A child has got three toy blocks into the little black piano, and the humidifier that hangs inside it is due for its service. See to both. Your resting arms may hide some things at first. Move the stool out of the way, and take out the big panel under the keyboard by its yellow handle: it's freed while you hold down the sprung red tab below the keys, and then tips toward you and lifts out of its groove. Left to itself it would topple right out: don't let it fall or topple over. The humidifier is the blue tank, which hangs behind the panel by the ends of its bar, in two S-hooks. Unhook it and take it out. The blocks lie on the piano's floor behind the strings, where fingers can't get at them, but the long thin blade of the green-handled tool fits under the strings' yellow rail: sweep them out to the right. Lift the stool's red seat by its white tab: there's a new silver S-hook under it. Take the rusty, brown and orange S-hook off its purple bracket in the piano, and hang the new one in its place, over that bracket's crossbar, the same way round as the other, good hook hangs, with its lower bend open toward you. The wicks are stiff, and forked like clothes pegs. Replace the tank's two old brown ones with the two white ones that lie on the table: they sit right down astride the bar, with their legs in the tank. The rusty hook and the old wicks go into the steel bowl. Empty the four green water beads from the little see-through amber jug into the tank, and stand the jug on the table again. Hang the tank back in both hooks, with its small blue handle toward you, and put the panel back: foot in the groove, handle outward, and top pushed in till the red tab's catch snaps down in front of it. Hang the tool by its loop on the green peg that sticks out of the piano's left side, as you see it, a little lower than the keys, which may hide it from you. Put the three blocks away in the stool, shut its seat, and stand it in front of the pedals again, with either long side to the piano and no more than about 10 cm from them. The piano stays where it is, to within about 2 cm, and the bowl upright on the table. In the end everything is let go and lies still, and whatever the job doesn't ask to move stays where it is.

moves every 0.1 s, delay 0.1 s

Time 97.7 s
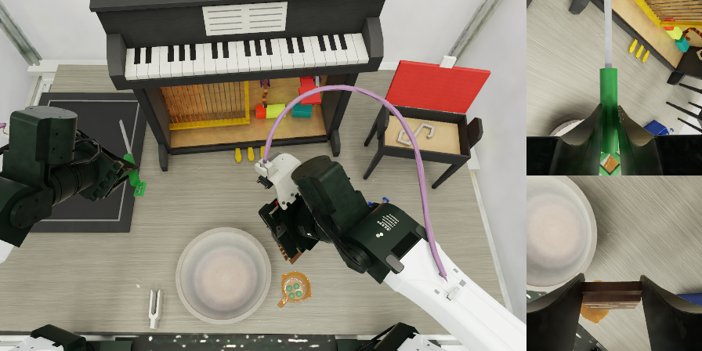C565 R508665299453579539569506572055 L440648323510574566562443554016

R471508496493511488490 L478490521496493485490
R472509495493511488490 L480493525495493484490
R470509494493510488490 L480494529495493484490
R479506497496508490490 L488496521496496487490
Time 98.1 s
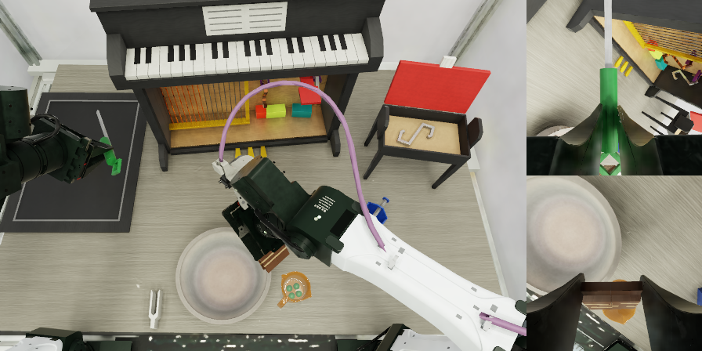C565 R497669297465588532574505567055 L430644330512574566547437562016

R480508495496508490490 L489496521497496487490
R480508494495508489490 L487494523497495487490
R474508494495507489490 L481492530497493486490
R477509493496505490490 L484495526497494488490
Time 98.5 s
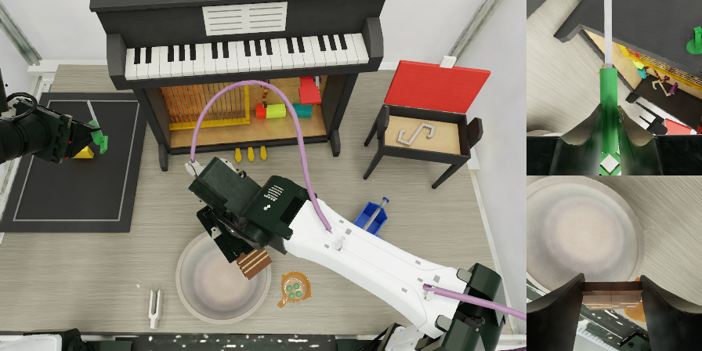C565 R488672294474593525577505563055 L424641338514573567535433566016

R484510493496505490490 L488498521497495488490
R489507494497505491490 L492499516497496489490
R488504496498504492490 L491497516497496490490
R490505496498503493490 L491498515497496491490
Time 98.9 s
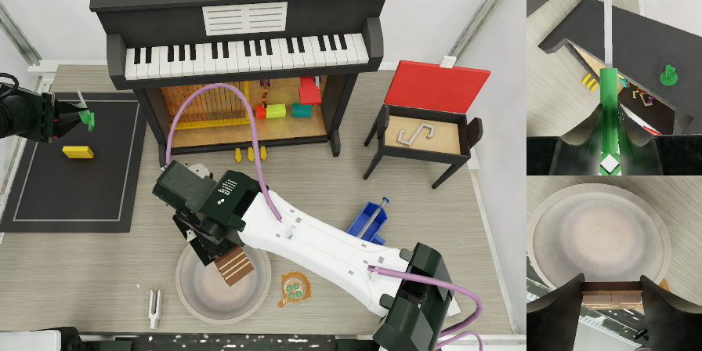C565 R480675292481596519580504561055 L418639346516572567524431568016

R493505495499502493490 L494501511497497492490
R495504496499502494490 L496502508497498492490
R495503496500502495490 L496503506497499493490
R495502496500501495490 L496502507497499494490
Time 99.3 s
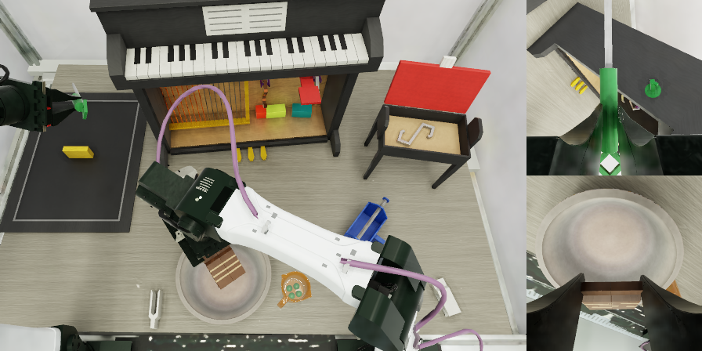C565 R477677291486598515581502559056 L416638350517572568518430569016

R496502496500501495490 L496503507497499494490
R495502496500501495490 L496503507497499494490
R497502496500500496490 L497504505497499495490
R500502497501500496490 L499504502497500496490
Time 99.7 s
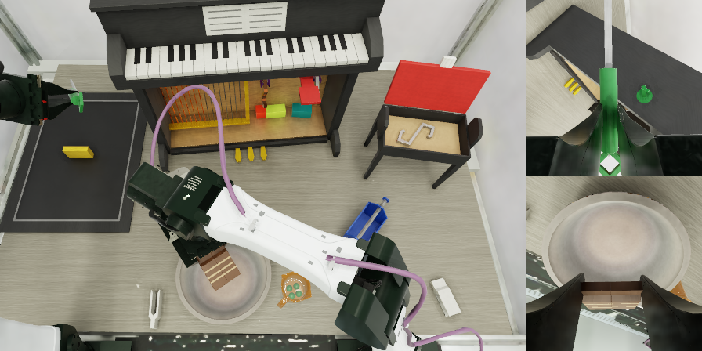C565 R475677291488598514582501558056 L414637352517571568514430570016

R502501497502500497490 L501505500498501496490
R502500498502500497490 L501505499498501497490
R501500499502500498490 L501505500498501497490
R501499499503500498490 L501505500498501497490
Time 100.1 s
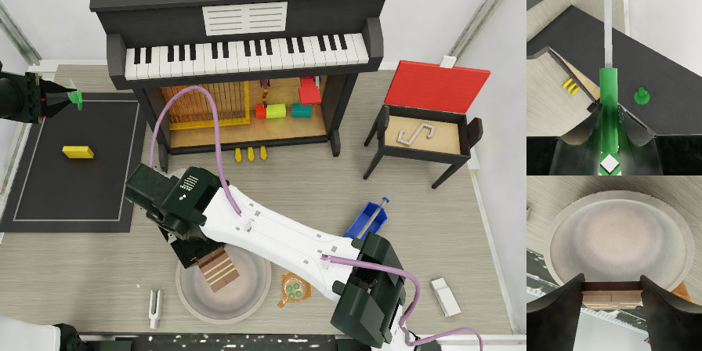C565 R474678290490599512582501557056 L414637353518571568513430570016

R501500500503500498490 L501505500498501497490
R501500501503500498490 L501505500498501498490
R502500503 L501504499
R502500504 L500502499
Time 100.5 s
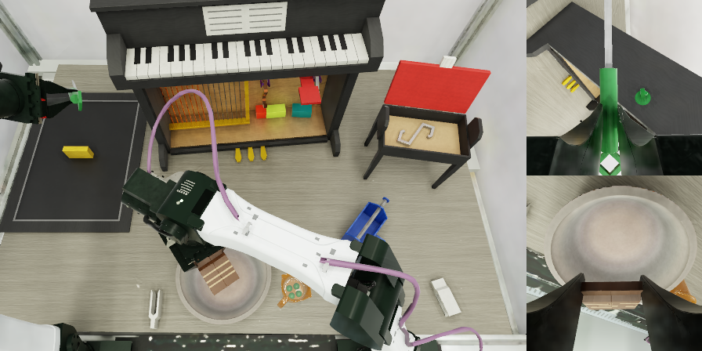C565 R474678289491599513581500558056 L414638353520572567512430571016

R501500503
hold
hold
hold
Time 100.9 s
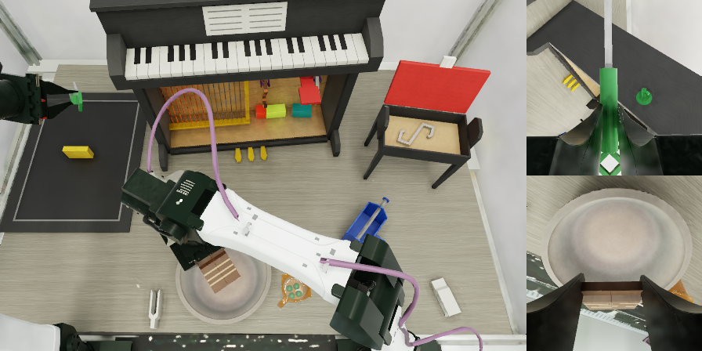C565 R475678290491598515582498558056 L414638353520572567512431571016

hold
R499511499 L500502509499500503490
R497521498 L500503518498500505490
R497533497 L500505532497500509490
R497542497 L499507541496499512490
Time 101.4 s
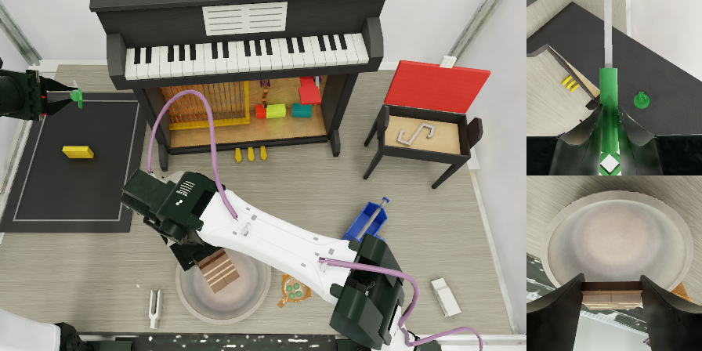C565 R475680290492599515582498558056 L413638356520573566512432572016

R495536497 L501508534496500512490
R493535499 L501509533496500514490
R492535500501499503490 L500510532495499515490
R494534500 L505507528496499513490
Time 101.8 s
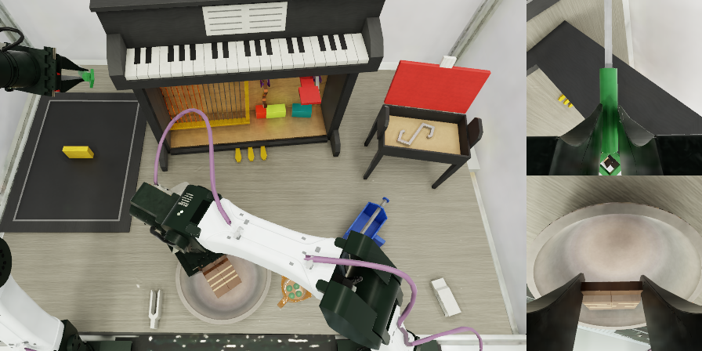C565 R475690289493599514582497557056 L414640369514576563518435574016

R495531499 L511509521497499510490
R495521499 L509511505496499507490
R496512499 L503505499497499506490
R497507498 L498499500499498505490
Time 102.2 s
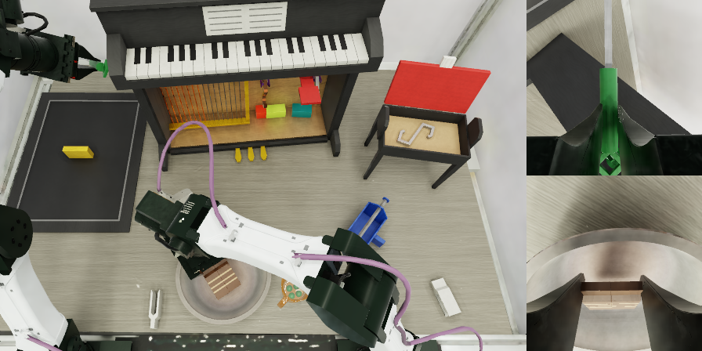C565 R474697290493599515582498557056 L418643375510579561523439575016

R499506497 L498498501500498504490
R501506497 L498501500500498504490
R501506497 L498502500500499503490
R501505497 L502502500
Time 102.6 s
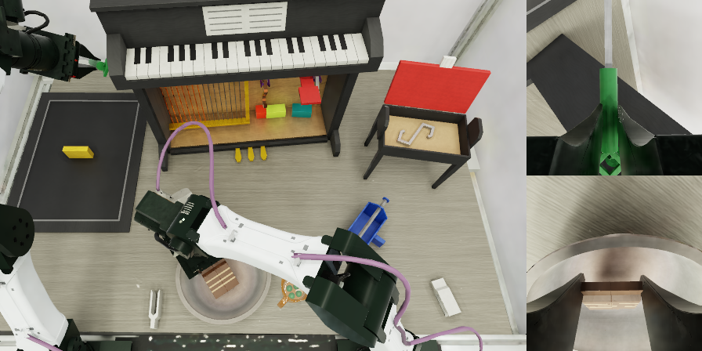C565 R474698290492598515582498557056 L417642376508579561524439576016

R500503497 L506501501
R499501498500499501514 L511501501
R500500499500500500513 L514501501
R500499500500500500512 L510501501
